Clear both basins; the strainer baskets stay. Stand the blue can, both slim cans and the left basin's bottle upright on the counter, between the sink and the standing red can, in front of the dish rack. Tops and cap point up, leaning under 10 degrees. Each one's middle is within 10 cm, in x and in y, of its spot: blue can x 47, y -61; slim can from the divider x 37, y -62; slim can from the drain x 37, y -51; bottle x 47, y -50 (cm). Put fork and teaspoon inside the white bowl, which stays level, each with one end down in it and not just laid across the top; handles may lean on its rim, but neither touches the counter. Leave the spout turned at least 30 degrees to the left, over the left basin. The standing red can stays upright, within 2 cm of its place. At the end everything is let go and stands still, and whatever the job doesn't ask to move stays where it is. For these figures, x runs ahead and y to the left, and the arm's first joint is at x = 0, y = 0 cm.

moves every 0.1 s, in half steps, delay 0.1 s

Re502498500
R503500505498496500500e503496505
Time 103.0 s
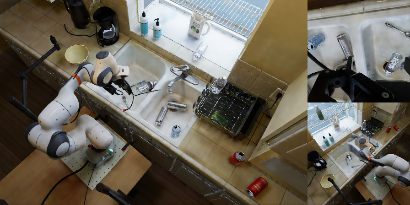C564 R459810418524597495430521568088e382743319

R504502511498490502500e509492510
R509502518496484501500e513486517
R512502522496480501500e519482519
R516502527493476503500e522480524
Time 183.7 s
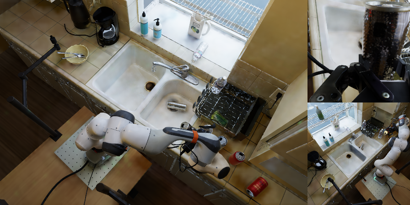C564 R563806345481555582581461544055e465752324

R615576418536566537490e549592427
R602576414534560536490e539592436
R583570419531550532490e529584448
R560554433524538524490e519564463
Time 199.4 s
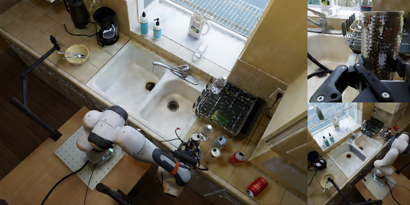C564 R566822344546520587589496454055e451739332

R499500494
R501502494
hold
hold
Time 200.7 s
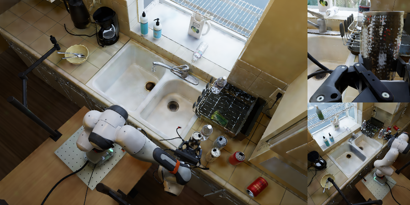C564 R569824342548514587588498452055e453741331

R516522491509500495490
R509512495507502497490
R510522500508502499490
R509524497508502499490
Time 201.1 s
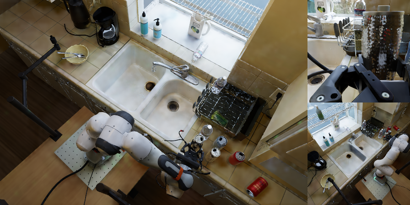C564 R572830341549508587587500451055e459746327

R505512495
R500506498502500498490
R500510500
R500514500
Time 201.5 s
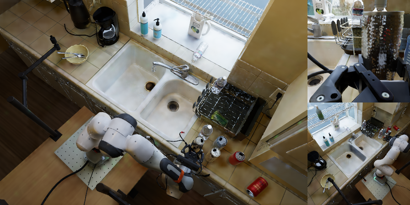C564 R573832341549506587587500450055e462748325

R500510498502500498490
R500506498
R500504498502500498533
R500502500502500500533
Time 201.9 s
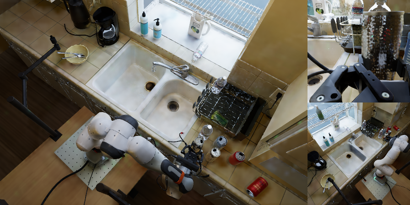C564 R573835340550505587587500450055e463750324

R498498500502500500533
R498496500500500500526
R498496500500500500516
R498498500500500500507
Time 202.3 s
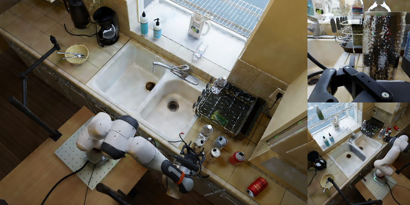C564 R573835340550504587587500450088e463750324

hold
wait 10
R492486486
R484472473
R472444453
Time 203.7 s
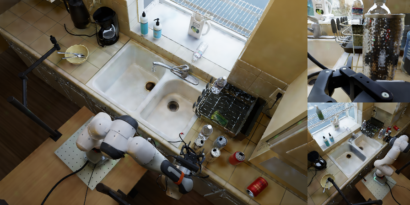C564 R572832338550505587587500450088e461748324

R465430443
R463422441
R463422443
R467420446
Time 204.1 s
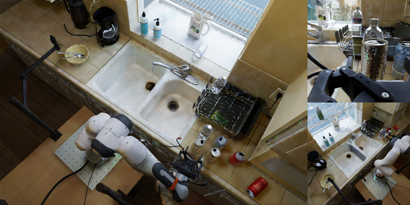C564 R565816325550505586586500450088e454744324

R469416446
R483450469
R495488493
R505512509
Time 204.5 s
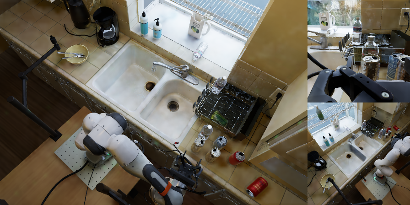C564 R560805318550505587587500450088e449741325

R504506503
R501496496
R500496498
hold
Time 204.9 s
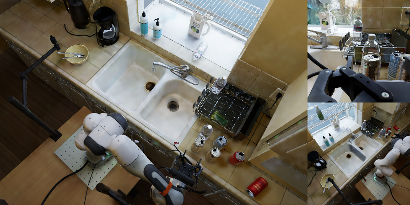C564 R560806319550505587587500450088e449741325

hold
hold
hold
hold
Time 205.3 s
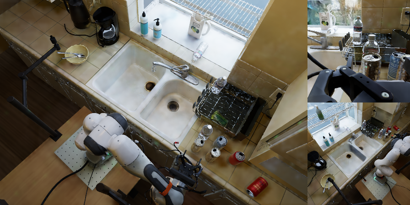C564 R561806319550505587587500450088e449741325

hold
hold
hold
hold
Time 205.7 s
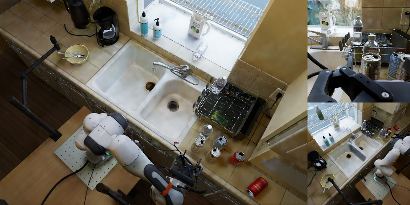C564 R561806319550504587587500450088e449741325

hold
hold
hold
hold
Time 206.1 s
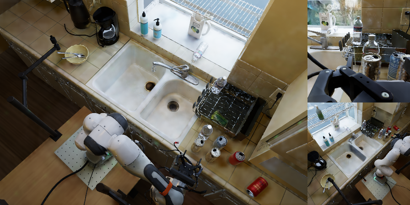C564 R561806319550504587587500450088e449741325

done
